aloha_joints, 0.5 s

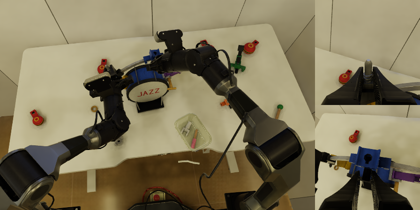R joints 26 106 -98 16 47 0, 433 -42 250, 49 47 -73, 39 -87 -30, 17. L joints -47 103 -59 -70 -57 29, 436 115 227, 98 12 -16, 16 -95 28, 14. Camera -7 -15 868, 43 -3 -90, -7 -100 -1
[-0.812, 1.790, -1.030, -1.222, -0.998, 0.512, 0.14, 0.460, 1.845, -1.709, 0.282, 0.820, -0.003, 0.17]

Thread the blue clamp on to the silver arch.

[-0.813, 1.790, -1.029, -1.222, -0.998, 0.513, 0.00, 0.493, 1.903, -1.781, 0.284, 0.884, -0.018, 0.16]
